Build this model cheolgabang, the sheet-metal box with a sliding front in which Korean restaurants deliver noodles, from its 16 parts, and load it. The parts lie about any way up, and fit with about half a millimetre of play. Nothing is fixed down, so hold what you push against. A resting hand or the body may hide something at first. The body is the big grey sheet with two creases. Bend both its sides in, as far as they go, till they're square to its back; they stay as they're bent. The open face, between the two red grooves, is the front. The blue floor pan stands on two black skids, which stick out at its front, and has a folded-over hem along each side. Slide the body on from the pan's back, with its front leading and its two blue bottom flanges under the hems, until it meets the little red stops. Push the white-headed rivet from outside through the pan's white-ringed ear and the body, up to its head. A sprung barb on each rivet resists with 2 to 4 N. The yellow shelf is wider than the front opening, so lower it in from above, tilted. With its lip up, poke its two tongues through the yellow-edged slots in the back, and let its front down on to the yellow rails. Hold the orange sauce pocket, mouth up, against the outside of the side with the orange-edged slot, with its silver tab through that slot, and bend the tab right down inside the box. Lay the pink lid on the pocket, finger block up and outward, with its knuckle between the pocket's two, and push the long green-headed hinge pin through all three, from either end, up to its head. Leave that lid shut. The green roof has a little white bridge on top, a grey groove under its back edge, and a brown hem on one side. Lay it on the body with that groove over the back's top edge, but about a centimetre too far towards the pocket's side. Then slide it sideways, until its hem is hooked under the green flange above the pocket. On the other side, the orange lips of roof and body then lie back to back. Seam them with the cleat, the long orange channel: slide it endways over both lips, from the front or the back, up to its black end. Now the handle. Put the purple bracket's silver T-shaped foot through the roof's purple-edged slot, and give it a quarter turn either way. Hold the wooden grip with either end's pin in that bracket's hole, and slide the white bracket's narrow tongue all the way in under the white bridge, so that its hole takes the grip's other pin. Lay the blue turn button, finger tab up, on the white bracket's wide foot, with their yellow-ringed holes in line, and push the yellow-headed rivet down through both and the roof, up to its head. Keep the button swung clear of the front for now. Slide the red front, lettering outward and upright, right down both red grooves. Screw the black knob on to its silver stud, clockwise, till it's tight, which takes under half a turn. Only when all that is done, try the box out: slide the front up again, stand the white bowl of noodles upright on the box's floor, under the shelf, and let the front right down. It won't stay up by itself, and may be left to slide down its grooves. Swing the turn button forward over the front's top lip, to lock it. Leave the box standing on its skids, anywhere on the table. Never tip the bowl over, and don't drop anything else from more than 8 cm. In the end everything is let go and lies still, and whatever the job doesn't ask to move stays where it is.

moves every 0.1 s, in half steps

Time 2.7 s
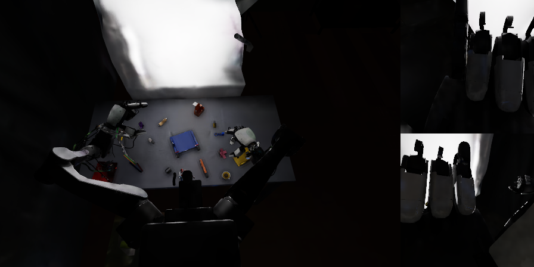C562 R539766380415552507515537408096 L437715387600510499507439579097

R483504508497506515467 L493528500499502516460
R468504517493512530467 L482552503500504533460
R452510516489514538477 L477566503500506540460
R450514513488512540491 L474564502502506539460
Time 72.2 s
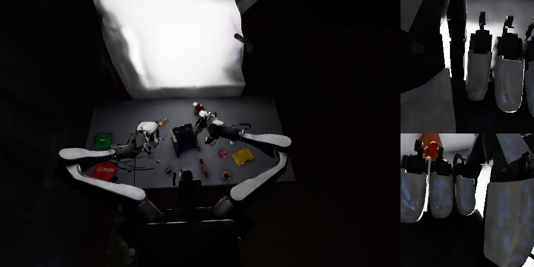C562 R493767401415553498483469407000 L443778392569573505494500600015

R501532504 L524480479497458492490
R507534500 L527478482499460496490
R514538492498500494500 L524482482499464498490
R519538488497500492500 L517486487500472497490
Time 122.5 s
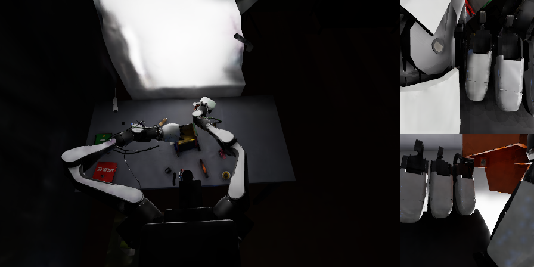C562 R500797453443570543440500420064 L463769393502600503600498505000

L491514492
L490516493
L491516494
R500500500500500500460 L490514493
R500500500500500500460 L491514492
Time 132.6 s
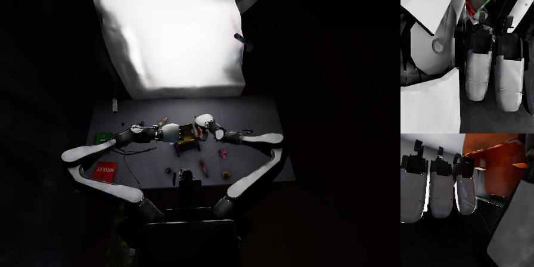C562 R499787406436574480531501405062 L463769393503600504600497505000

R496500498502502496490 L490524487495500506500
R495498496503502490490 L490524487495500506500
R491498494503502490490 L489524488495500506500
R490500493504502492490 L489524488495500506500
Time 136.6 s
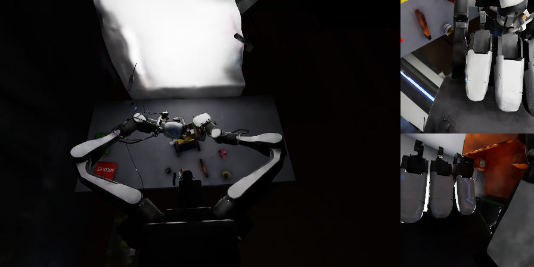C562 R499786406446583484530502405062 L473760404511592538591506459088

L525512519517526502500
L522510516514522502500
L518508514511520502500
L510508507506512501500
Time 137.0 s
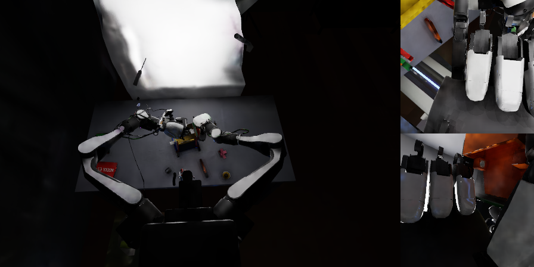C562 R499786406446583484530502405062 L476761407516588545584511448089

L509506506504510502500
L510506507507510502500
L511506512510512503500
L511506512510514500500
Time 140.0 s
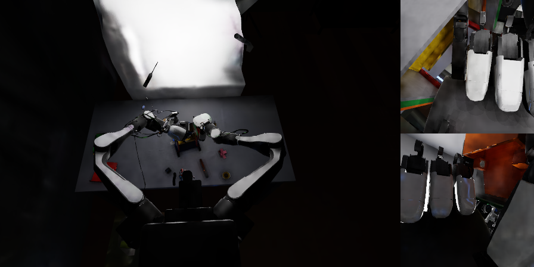C562 R499786406446583486529502404062 L480775412518585549578518440089

R495500496 L515498503
R494500495 L514498502
R495500496 L514498502
R495500496 L514498502
R495500496 L513498500
R495500496 L513498500
R495500496 L513498500
R496500498 L513498500
R496500498 L513498500
R496500498 L496498495
R496500498 L480498487
R496500498 L480472490
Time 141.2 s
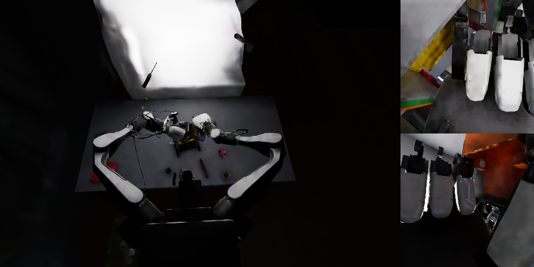C562 R498786406446583484530502405062 L479775411518585549578518440089

L486444495
R510500507 L494422499
R514500509 L500412500
R513500507 L475424484509512498460
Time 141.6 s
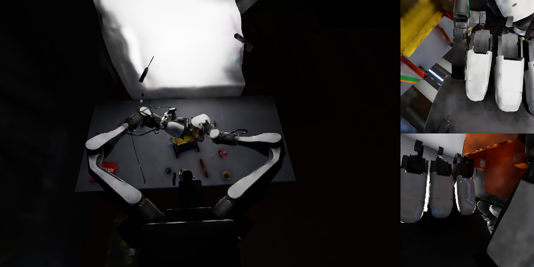C562 R496786405445582483531501405062 L478764411518585549578518440089

R513500507 L447436470516522498460
R512500509 L421470462516526501460
R509500506 L414492463515524503460
R506500505 L427504470511516504460
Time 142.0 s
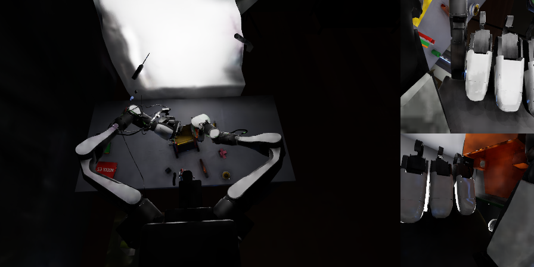C562 R496786405445582483531501405062 L469755403531578555565525428032

R505500504 L430512468510518503462
R504500505 L429520463511522502476
R502500503 L436522466510520503491
L449542476507512502500
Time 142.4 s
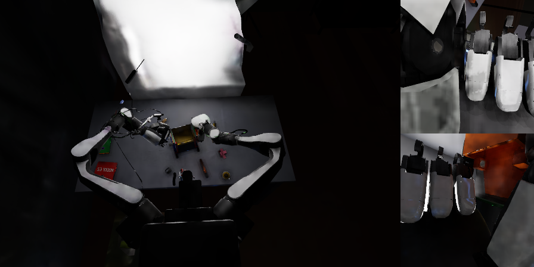C562 R496786405445582484531501405062 L459758397539573557555531422000

L463560481504510502500
L468574481502510503500
L480574487501506502500
L487578493498502501500
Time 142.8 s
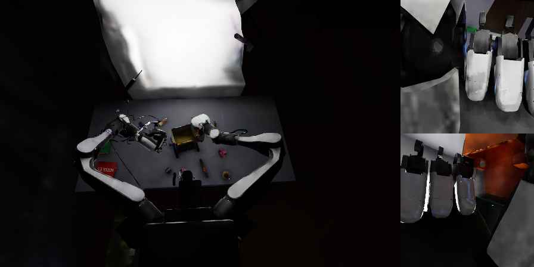C562 R496786405445582484531501405062 L454769394542571557550534420000

L491574494498502501500
L496552495
L498542497
L496538498500502500500
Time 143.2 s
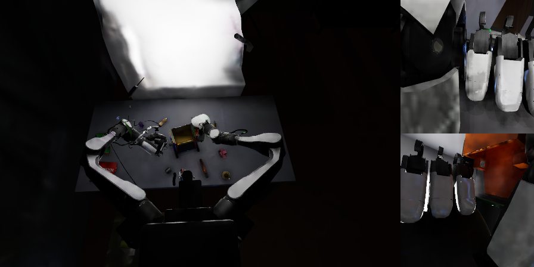C562 R496786405445582484530501405062 L453781394543571556549534420000

L493536498
L495532496
L496524498
L496520498
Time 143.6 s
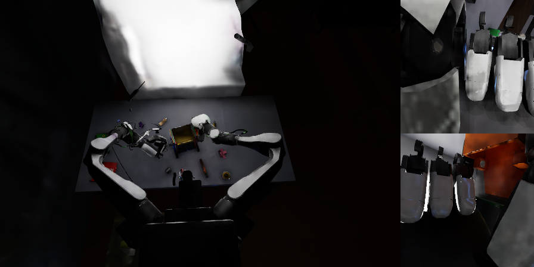C562 R496786405445582484530501405062 L452787393543571556548534419000

L496518498
L496516498501502502500
L494514499
L494516499
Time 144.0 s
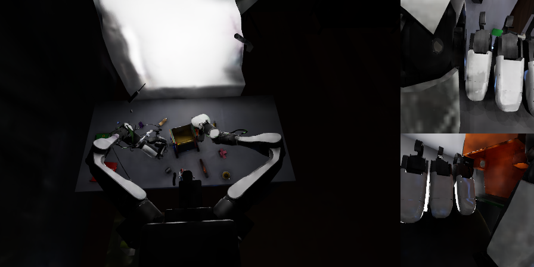C562 R496786405445582484530501405062 L452790393543570556548535419000

L493510498
L496504498
L496498501
L496498501
L496498501
L494498499
L496498498
L497500500
L505498496
L511496494
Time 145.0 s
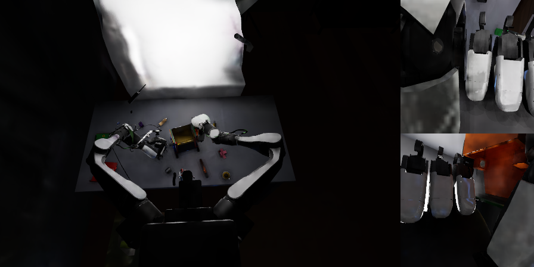C562 R496786405445582484530501405062 L452791393543571556548535419000

L515496496
L517498499
L513500500
L513500500
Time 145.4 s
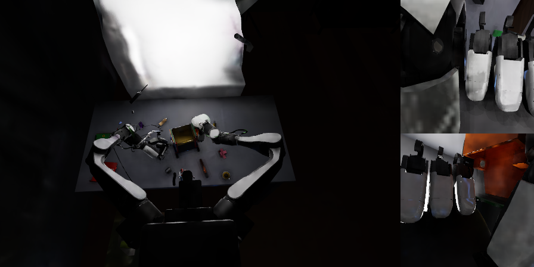C562 R497786405445582484530502405062 L454791393542571556547536419000

L514498502
L518498504
L520498503
L517498502
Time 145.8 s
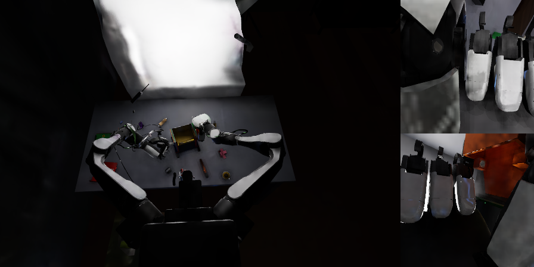C562 R498786405446583485530502404062 L455791393542571557547536420000

L514500499
L512500499
L512500499
L510500497
L510500497
L509500498
L509500498
L507500500
L506500498
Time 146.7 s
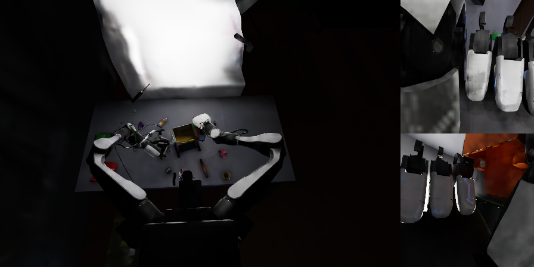C562 R498786406446583485529502404062 L455791394541571557548536420000

L506500498
L503500498
R508500504 L492500496
R520500510 L480500493
R519500508502502499524 L462486486
R515498506502502499524 L445474484
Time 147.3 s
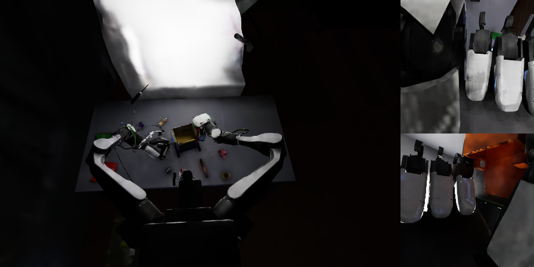C562 R498786406445582484530501405065 L455790391544570556547534419000

R509498506502502499520 L451456472497490500500
R510496507502502499512 L466444463494482499500
R510496507502502499508 L478448464496482498500
R519480508502502499506 L491458462496480498514
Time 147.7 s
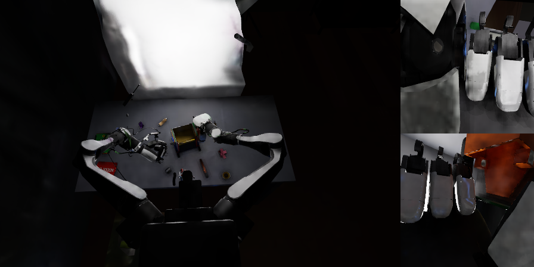C562 R499786406445582484530501405076 L454781384543570557556529422000

R522466509 L503466455495474496512
R520458507 L510468450494474495509
R534470489502500499500 L513468447492474496519
R552482473501500494500 L513470447492472496517
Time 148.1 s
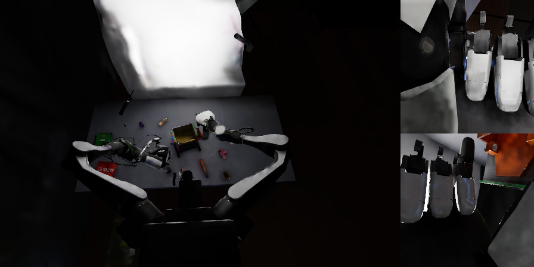C562 R504780406446583485530502405077 L460775373538572559569520431010

R563490467501500492500 L514470449492474496514
R565500463503500490489 L512472450492474496521
R566510457503500490489 L516472452492474496518
R568516453503500488493 L517474449492474496514
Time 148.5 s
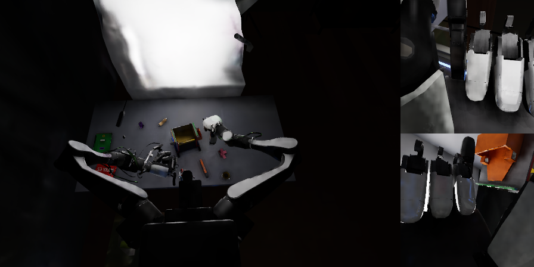C562 R514780398450585484531501405072 L466770362533573560580512442026

R547510472503500490500 L505484471494484499509
R548508474503500490486 L504488469492484499512
R553510464503500490486 L512484463495478496511
R565514453503500488490 L521482449491474494509
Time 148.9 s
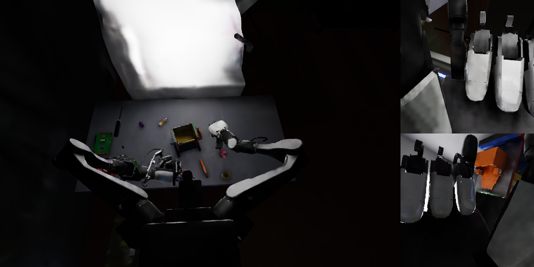C562 R523783391454588485530500405059 L470766354528574562588507452033

R547508472503500490500 L513490465490484497506
R546506475504500489486 L505522476493488500505
R552510466504500489486 L504548479497488500500
R560514457503500488491 L510560470490486497500
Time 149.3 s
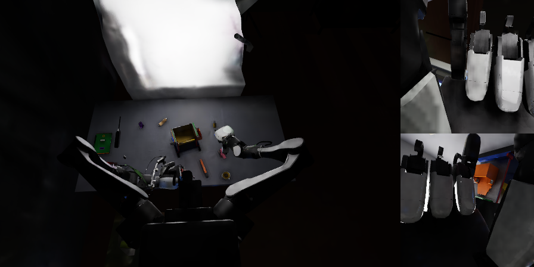C562 R531785385458590487530500405047 L473768349525575562591503459035

R545510470503498490500 L510542477490490497500
R521500491 L503540490494496499500
R507498500 L496540501
L491542504
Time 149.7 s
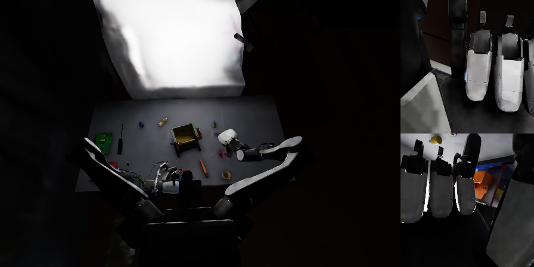C562 R537786381462592487531499405045 L476777345524577559593499463035

L492534503
L492528503
L492522503
L492518506
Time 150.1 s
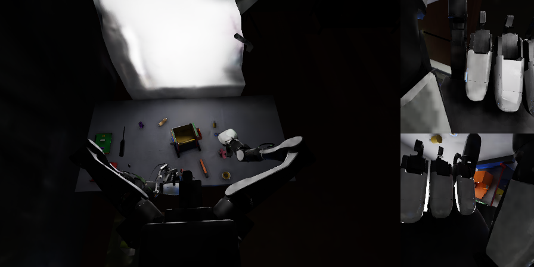C562 R537786381462592487531499405045 L476782345524577558593499462035

L492518506
L490518507
L489518506
L489510506
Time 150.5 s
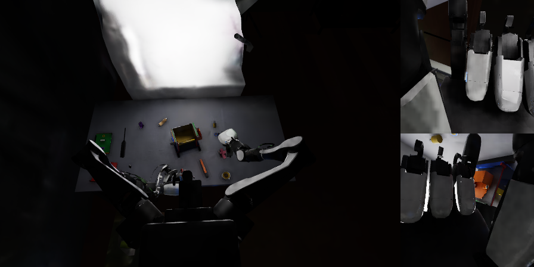C562 R537786381462592487531499405045 L476785345524578558593499463035

L491504504
L490502507
L490502507
L489500506
L489500506
L492500506
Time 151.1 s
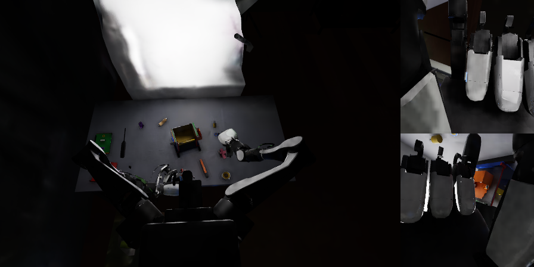C562 R537786381462592487531499405045 L475785345524577558593499463035

L494500505
L497500502
hold
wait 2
R498520501 L500522500
